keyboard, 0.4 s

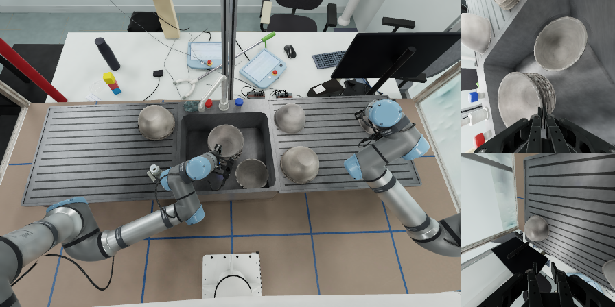R 588 772 512, 43 73 53, -82 56 -11, 36. L -35 1004 394, 20 85 49, -31 53 -79, 7. Camera 1186, 2 93 37, 100 -2 0

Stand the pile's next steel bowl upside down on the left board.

L> a7 r68 s41 x7
